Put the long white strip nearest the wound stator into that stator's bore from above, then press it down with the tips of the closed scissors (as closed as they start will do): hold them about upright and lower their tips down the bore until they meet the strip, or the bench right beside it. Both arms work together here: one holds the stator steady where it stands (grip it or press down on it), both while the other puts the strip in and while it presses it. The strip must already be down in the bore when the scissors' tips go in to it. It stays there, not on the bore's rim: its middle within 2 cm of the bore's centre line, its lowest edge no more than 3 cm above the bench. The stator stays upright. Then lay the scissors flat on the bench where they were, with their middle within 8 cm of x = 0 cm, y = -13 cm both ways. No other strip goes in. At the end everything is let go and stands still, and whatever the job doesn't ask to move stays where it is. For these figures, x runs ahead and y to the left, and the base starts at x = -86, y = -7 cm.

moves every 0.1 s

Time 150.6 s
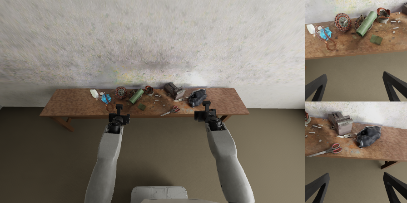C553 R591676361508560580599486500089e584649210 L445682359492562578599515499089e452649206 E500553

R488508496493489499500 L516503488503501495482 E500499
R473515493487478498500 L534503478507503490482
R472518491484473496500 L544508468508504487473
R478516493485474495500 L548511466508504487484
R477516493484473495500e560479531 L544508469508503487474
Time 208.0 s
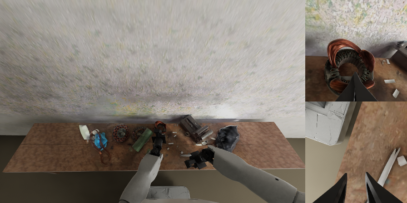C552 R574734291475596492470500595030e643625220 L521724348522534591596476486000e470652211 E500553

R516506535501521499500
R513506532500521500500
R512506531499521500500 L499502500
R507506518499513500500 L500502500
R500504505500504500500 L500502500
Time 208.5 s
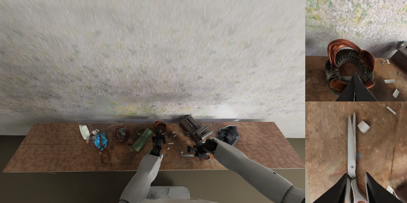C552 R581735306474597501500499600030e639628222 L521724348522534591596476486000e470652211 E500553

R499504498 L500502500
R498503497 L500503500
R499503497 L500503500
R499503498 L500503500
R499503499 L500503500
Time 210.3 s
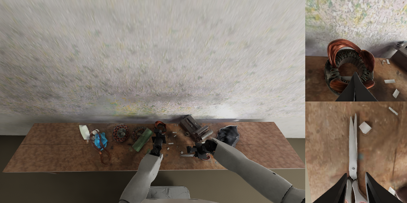C552 R581735305474597500500500600030e639629222 L521724348522534591596476486000e470652211 E500553

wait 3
L500502500
L499503500
R499506498 L499503500
R498509497 L500503500
R496512496 L500503500
R497512495 L500504500
R499511497 L500504500
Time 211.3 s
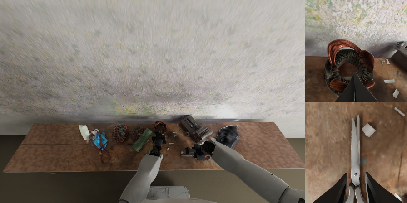C552 R579739304474597500501500600030e637630221 L521724347522534592596476486000e470652211 E500553

R500512500 L500504500
R500513501 L500503500
R499509500 L500503500
R498504501 L500502500
R498504501 L500503500
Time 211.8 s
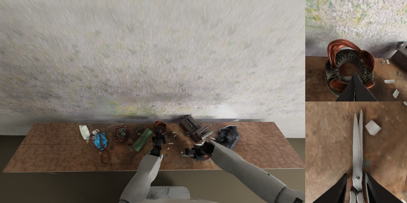C552 R580742303474597499501501600030e636631221 L521724347522534592596476486000e470652211 E500553

R499503501 L500502500
R499503501 L500502500
R499502502 L500502500
R499502502 L500502500
R498501502 L500502500
R498501501
R499501501
R499502502
R500502502 L500501500
R499501502
R499501502
R500500500
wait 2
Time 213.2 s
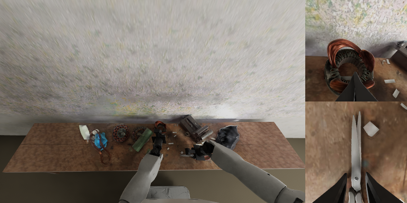C552 R579741303474597501501500600030e636631221 L521724347522534591596476486000e470652211 E500553

L500502500
R501501499 L500502500
L500503500
L499503500
L500503500
R501502500 L500503500
R500502500 L500503500
L500504500
L500504500
L500503500
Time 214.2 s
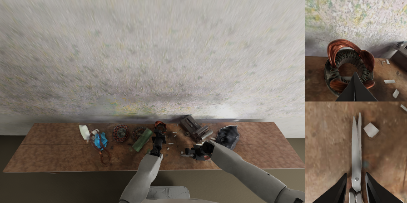C552 R579741303474597501501500600030e636631221 L521724347522533592596476486000e470652211 E500553

L500503500
L500503500
L500503500
L500502500
hold
L500502500
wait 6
L500501500
hold
hold
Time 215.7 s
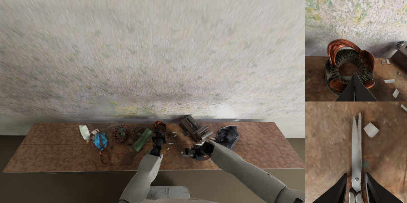C552 R579741303474597501501500600030e636631221 L521724347522534591596476486000e470652211 E500553

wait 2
R500503500 L500502500
R501504500 L500502500
R500503500499500500469 L500503500
R499502500499500500469 L500503500
R500502499500500500483 L500503500
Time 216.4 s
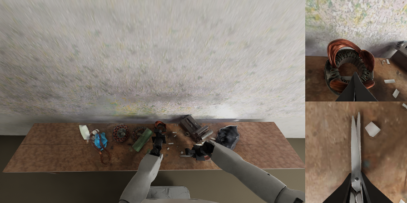C552 R579741303474597500500500600016e636631221 L521724347522534591596476486000e470652211 E500553

R500502500500500500485 L500503500
R500502500500500500485 L500504500
R499502500500500500485 L500504500
R500502499 L500503500
R500502500 L500503500
R500502500 L500503500
R500502500 L500503500
R500502500 L500503500
R500502500 L500503500
L500502500
L500502500
L500502500
hold
R500502500 L500501500
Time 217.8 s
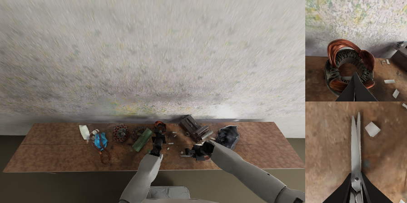C552 R579741303474597500500500600016e636631222 L521724347522534592596476486000e470652211 E500553

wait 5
R500502500
R500502499
R500502499 L500502500
L500502500
L500503500
L500503500
L500503500
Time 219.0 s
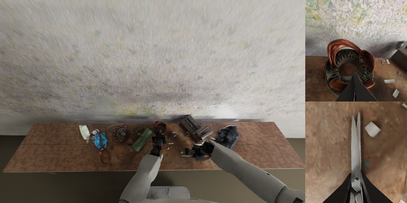C552 R579741303474597500500501600016e636631222 L521724347522534591596476486000e470652211 E500553

L500504500
L500504500
L500504500
L500503500
L500503500
R500483501501499500490 L500503500
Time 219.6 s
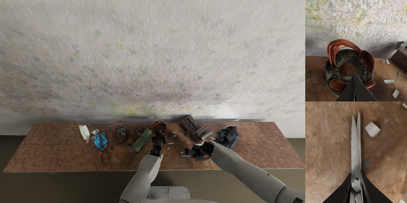C552 R579741303474597500500501600016e636631222 L521724347522533592596476486000e470652211 E500553

R500465502 L500503500
R501456505510489498490 L500503500
R508458510518480495490 L500503500
R507462511521476494490 L500502500
R502465510520477495490
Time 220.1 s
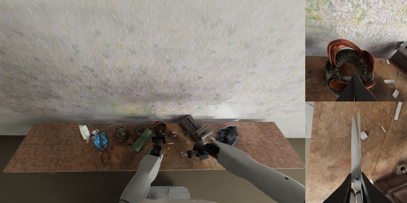C552 R578722305478596516473479594016e648621220 L521724347522534592596476486000e470652211 E500553

R496470516520477495490 L500502500
R492472521520477495490
R488473528522476496490 L500502500
R482468537524475498490
R479466540525476498490 L500501500
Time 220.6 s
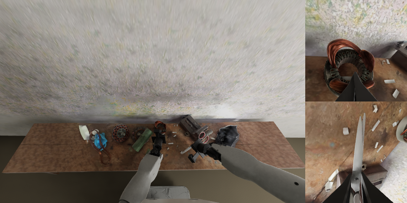C552 R572710315474588540436453561016e654614222 L521724348521534592596476487000e470652211 E500553

R486476529521477495490
R487483521520477495490 L501502500
R488486520520477495490
R489486523520477495490
R489485525520478495490
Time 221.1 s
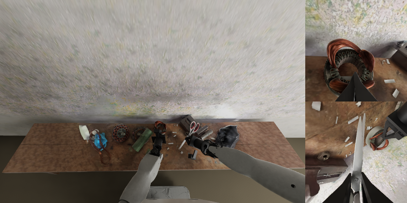C552 R563703323460574554417446514016e654613226 L521724348521534591596476486000e470652211 E500553

R490486526521478495490 L500502500
R489488524521478495490 L500503500
R488490523520478495490 L500502500
R487490523520478495490 L500502500
R484488524521478495490 L500503500
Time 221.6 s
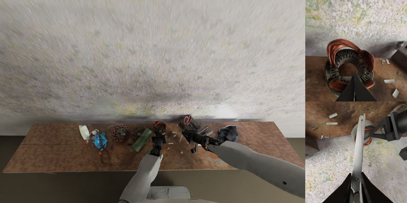C552 R557698333441557557419461456016e653612234 L521724347522534592596476486000e470652211 E500553

R484486526521478496490 L500502500
R480488526521478496490 L500502500
R477489527521478496490
R466491527518481497490
R460493527515485498490
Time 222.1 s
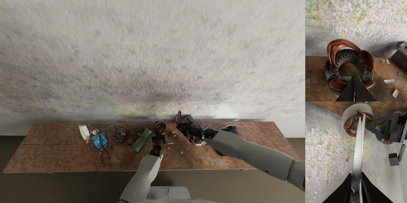C552 R546694343425545548441488420016e646614245 L521724347522534592596476486000e470652211 E500553

R449497526513487499490
R441498524512487500490e465509545 L500501500
R437499524511487500490e462505550
R437497529513486498490e457503552
R457492528511492499490e468502536
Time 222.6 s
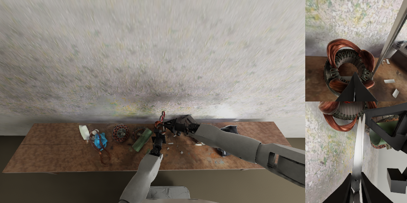C552 R521698351417540538460504408016e632618262 L521724348522534591596476486000e470652211 E500553

R477488520506497501490e484501518
R493492506
R504501501
R505505500
R504502501 L499502500
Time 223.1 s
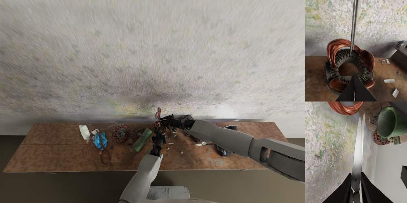C552 R516694354415538538462507408016e628618266 L521724347522534591596476486000e470652211 E500553

R503501501 L499502500
R502501501 L499503500
R501501501 L499503500
L500503500
L500503500
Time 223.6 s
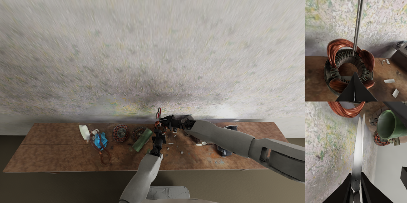C552 R517695354416538538462507408016e628618266 L521724347522534592596476486000e470652211 E500553

L499504500
L499504500
L500503500
L500503500
R502514502 L499504500
R504526503 L500503500
